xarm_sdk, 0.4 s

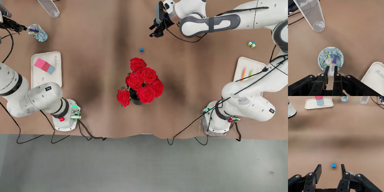R 469 -55 233, -1 64 -77, 100 2 0, 50. L 535 818 172, 37 -28 -89, -65 -76 -2, 15. Camera -158 -11 1122, 23 0 -97, 1 -100 0
right.set_servo_cartesian([469.5, -55.0, 233.0, 179.9, -39.9, 91.0])
right.set_gripper_position(475)
left.set_servo_cartesian([534.8, 817.9, 172.1, -178.4, -27.6, -41.1])
left.set_gripper_position(144)

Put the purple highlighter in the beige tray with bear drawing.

right.set_servo_cartesian([469.4, -54.8, 232.9, 179.9, -40.0, 91.1])
right.set_gripper_position(478)
left.set_servo_cartesian([508.7, 826.4, 287.1, -179.1, -27.0, -40.9])
left.set_gripper_position(0)
